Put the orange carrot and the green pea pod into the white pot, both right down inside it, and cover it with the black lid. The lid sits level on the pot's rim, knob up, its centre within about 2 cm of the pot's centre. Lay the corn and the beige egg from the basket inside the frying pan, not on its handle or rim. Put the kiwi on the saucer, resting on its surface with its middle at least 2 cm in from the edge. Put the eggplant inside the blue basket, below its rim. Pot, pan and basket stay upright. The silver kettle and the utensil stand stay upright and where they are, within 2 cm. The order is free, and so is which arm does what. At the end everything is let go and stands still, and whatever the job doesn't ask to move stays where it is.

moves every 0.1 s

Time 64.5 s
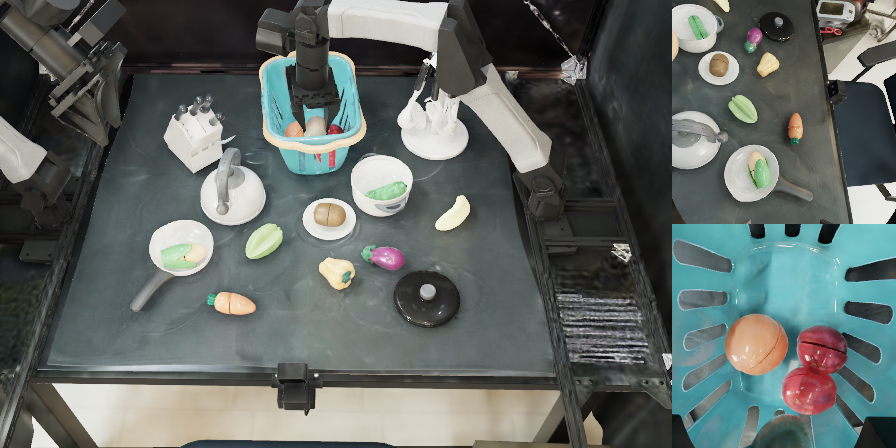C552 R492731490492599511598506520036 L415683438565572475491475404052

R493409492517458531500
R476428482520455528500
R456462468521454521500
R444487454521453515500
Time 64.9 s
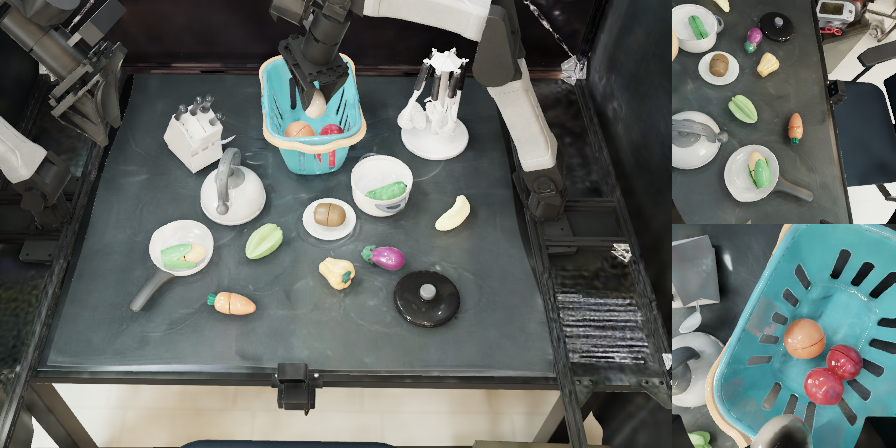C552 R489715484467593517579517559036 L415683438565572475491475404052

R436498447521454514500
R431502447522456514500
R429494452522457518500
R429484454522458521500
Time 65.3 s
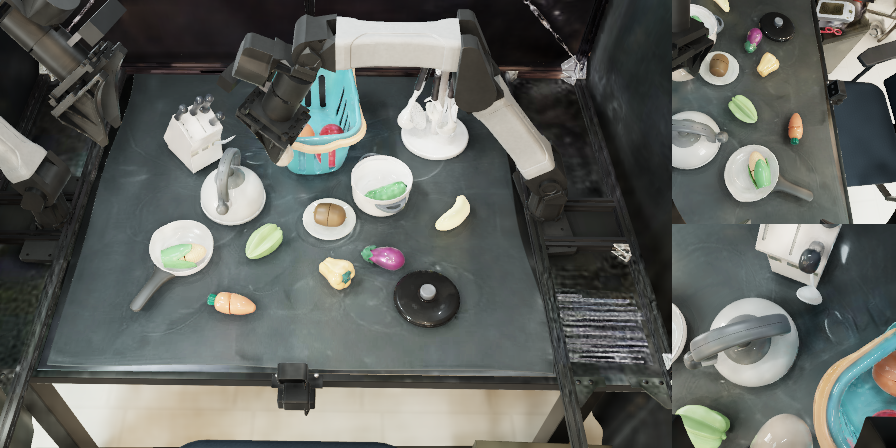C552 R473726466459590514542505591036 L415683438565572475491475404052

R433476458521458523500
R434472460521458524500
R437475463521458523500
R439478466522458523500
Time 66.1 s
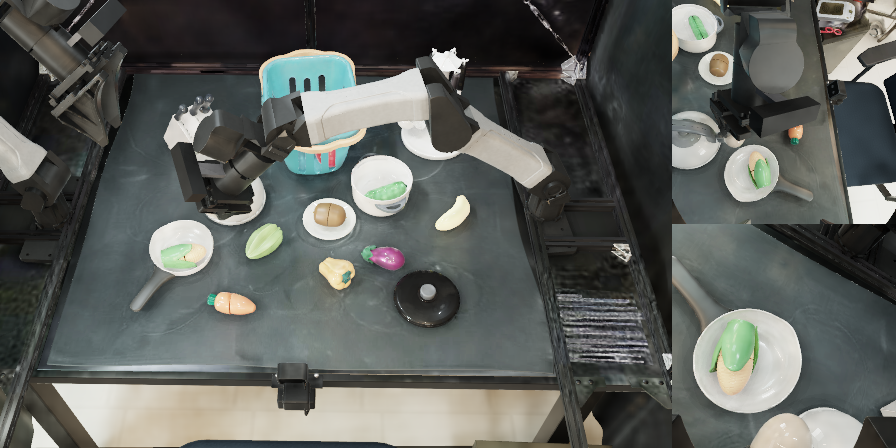C552 R446738446438578502465470588036 L415683438565572475491475404052

R454496480512471517500
R463489485508480516500
R472476488503488515500
R476467488500492514500
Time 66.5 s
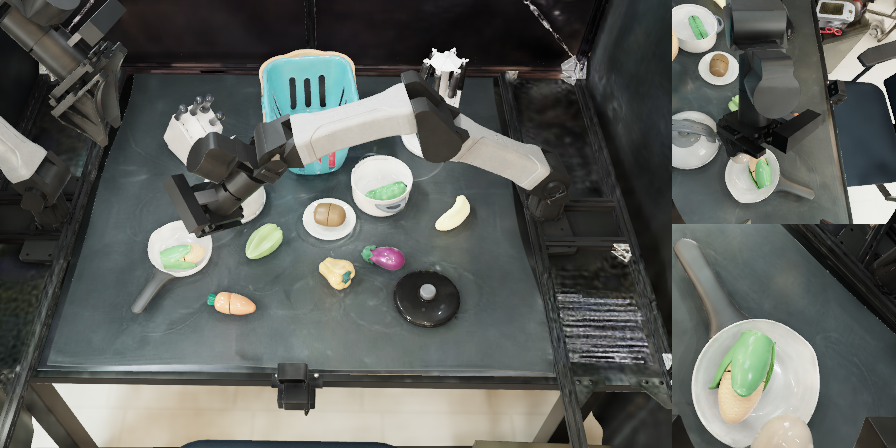C552 R439745445435576498451460578036 L415683438565572475491475404052

R481468489499494512500
R484470489498495511500
R484470489498496511500
R485471489498496510500
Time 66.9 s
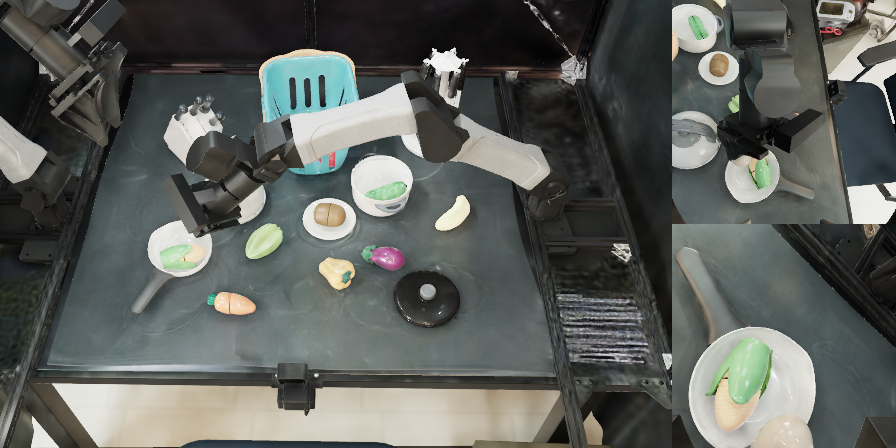C552 R438744444433574496450459576036 L415683438565572475491475404052

R487473491498497509500
R490475493498498508500
R493480494499499506500
R497485497499500503500
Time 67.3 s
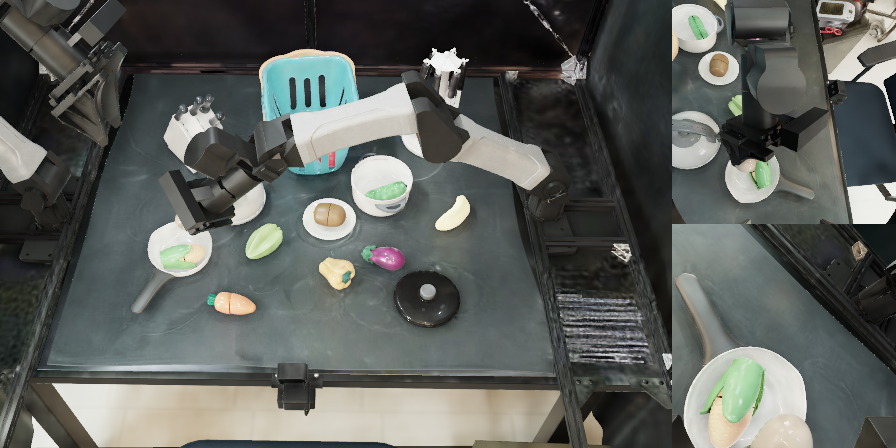C552 R435740442429570494451457576036 L415683438565572475491475404052

R499487499
R500490501
R503497502
R505502502
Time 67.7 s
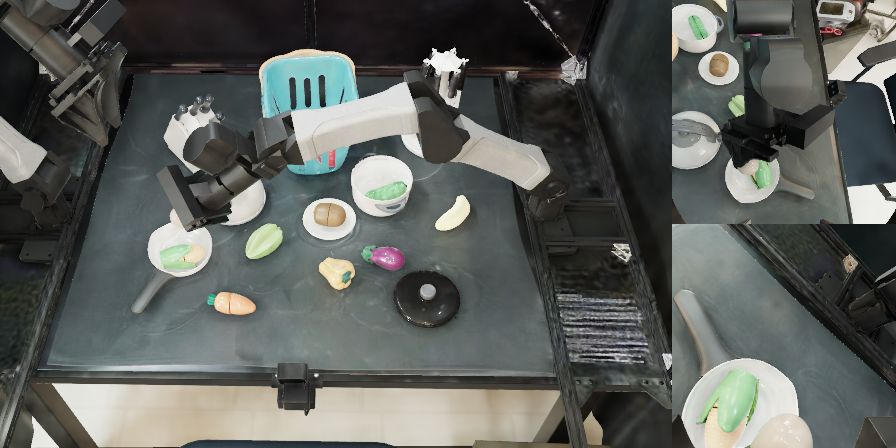C552 R433737441427568493452456576036 L415683438565572475491475404052

R505502502
R505502502
R504501501
R503500501
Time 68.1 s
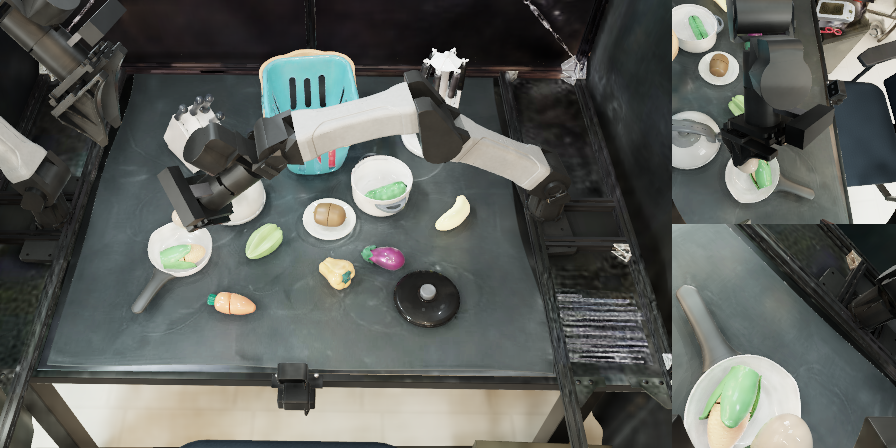C552 R434737442428569493451456576036 L415683438565572475491475404052

R502500500
hold
R501502500
R501503501
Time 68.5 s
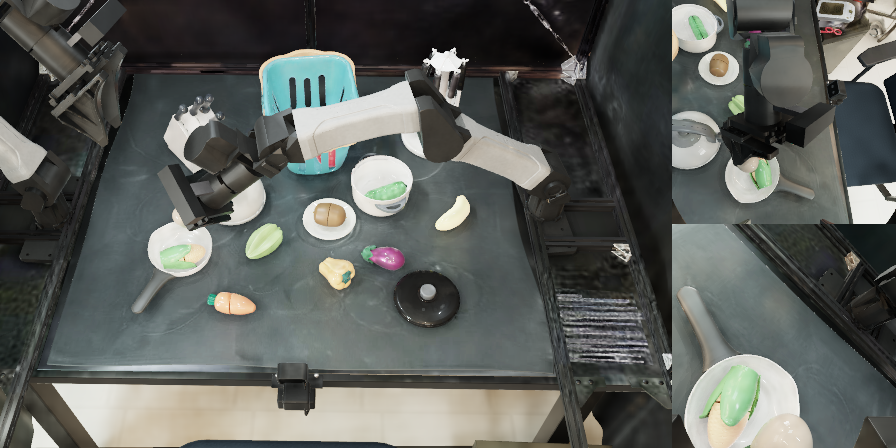C552 R435737442428569493451456576036 L415683438565572475491475404052

R501503500
R500503500
hold
hold
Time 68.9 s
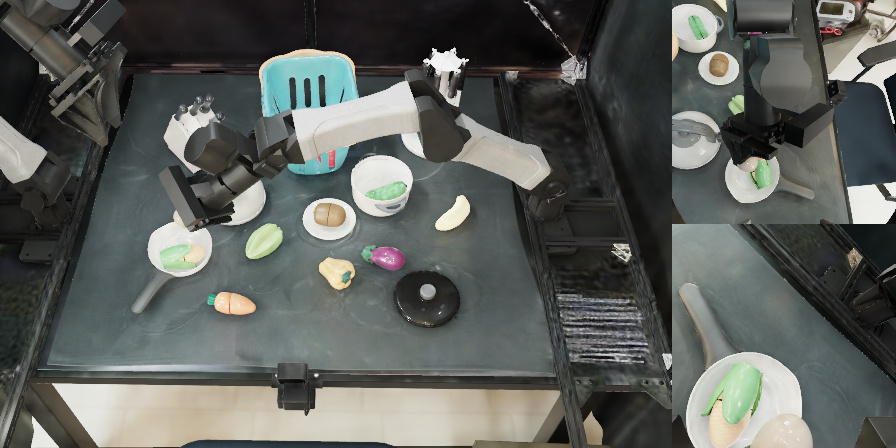C552 R435737442428569493451457576036 L415683438565572475491475404052

hold
R496505501502499501500
R492510502503498502500
R487519504505496502500
R481527506506495503500
R480533506506496502500
R481537508504497501500
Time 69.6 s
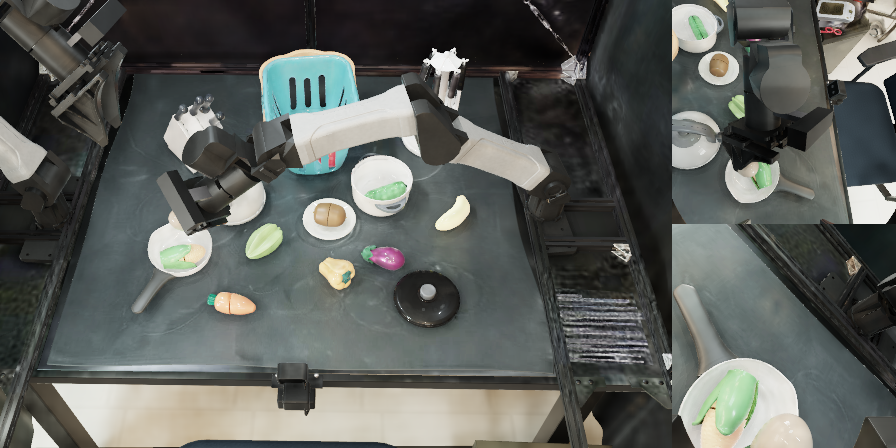C552 R432740442427568493450453573036 L415683438565572475491475404052

R485533508503498500500
R487525509
R487515508
R487511506502499503500
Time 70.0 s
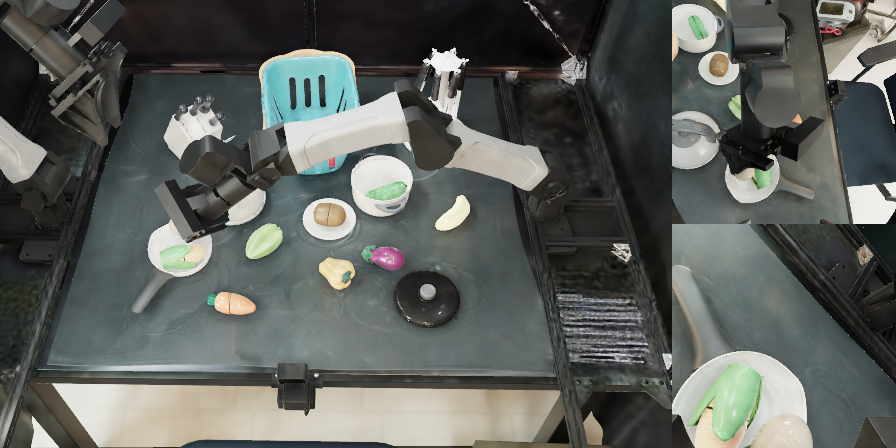C552 R431744443428569494449453572036 L415683438565572475491475404052

R489511505
R490514504
R491515504
R492516505
